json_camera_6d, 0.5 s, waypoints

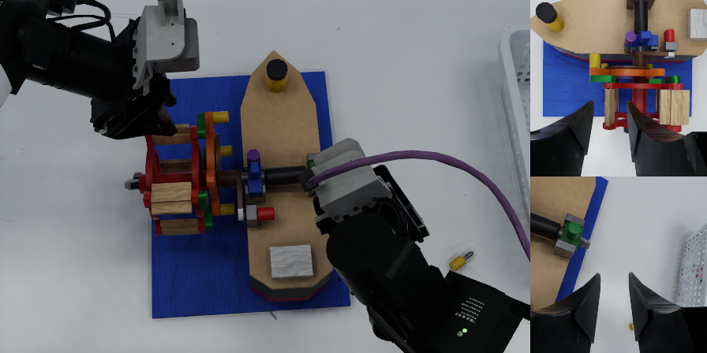R 115 16 751, -13 -68 72, 85 -45 -27, 30. L -104 -70 734, 76 20 62, 8 92 -38, 33. Camera 860, 1 -37 -93
{"right": {"position": [0.115, 0.016, 0.751], "rotation": [-0.507, -0.579, -0.638, 0.852, -0.446, -0.273], "gripper": 0.030}, "left": {"position": [-0.104, -0.070, 0.734], "rotation": [0.648, -0.338, -0.682, 0.077, 0.921, -0.383], "gripper": 0.033}}

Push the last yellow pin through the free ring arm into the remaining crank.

{"right": {"position": [0.133, 0.025, 0.756], "rotation": [-0.525, -0.595, -0.609, 0.847, -0.433, -0.308], "gripper": 0.030}, "left": {"position": [-0.101, -0.069, 0.726], "rotation": [0.651, -0.322, -0.688, 0.069, 0.927, -0.368], "gripper": 0.033}}
